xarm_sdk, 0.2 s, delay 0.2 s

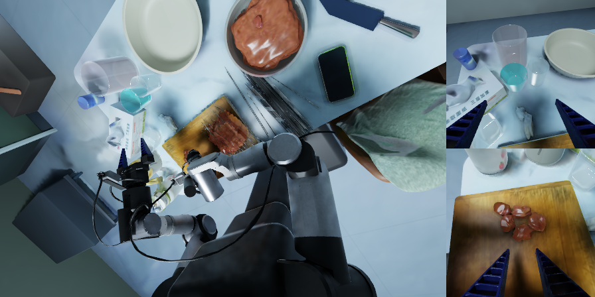R 246 175 72, 5 63 -77, 100 -9 -1, 41. L 443 230 240, 83 -10 -56, -13 -99 -2, 103. Camera 392 -399 787, -19 51 -84, -60 -74 -32
right.set_servo_cartesian([245.9, 174.6, 72.0, -179.5, -39.3, 84.4])
right.set_gripper_position(339)
left.set_servo_cartesian([443.3, 229.9, 239.5, -177.5, -56.1, -9.6])
left.set_gripper_position(850)

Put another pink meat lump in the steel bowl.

right.set_servo_cartesian([248.3, 198.0, 42.3, -179.5, -39.3, 84.4])
right.set_gripper_position(402)
